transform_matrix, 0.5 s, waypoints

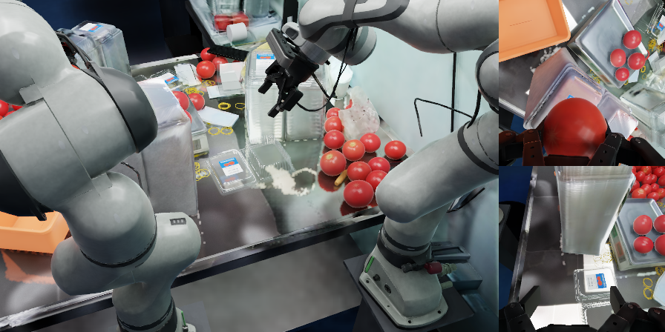R 390 -89 318, 13 60 -79, 99 -6 12, 88. L 427 363 445, 17 -41 -90, 67 -62 41, 66. Camera -538 251 1007, 70 -22 -68, -31 -95 0
right matrix: -0.025 0.991 0.132 0.390 0.799 -0.060 0.598 -0.089 0.600 0.120 -0.791 0.318; gripper: 0.088
left matrix: 0.720 0.674 0.167 0.427 0.673 -0.617 -0.408 0.363 -0.172 0.406 -0.898 0.445; gripper: 0.066

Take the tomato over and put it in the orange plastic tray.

right matrix: 0.041 0.996 0.080 0.391 0.958 -0.062 0.278 -0.208 0.282 0.065 -0.957 0.208
left matrix: 0.454 0.890 0.049 0.471 0.886 -0.445 -0.127 0.494 -0.091 0.101 -0.991 0.342; gripper: 0.026
